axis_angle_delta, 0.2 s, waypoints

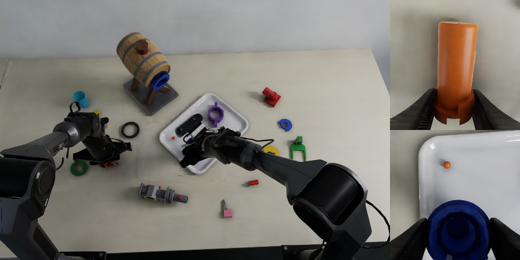R 333 -10 68, 37 32 -87, 65 -76 0, 62. L 308 255 24, -8 -2 -100, 19 -98 1, 38. Camera 2 -4 857, 44 -1 -90, -3 -100 0

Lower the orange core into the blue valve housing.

right position: 0.1 0.0 2.6; rotation: 0.57 -0.82 0.03 1.2; gripper: 4.8
left position: -0.3 -0.7 2.6; rotation: -0.18 -0.02 0.98 3.8; gripper: 2.5
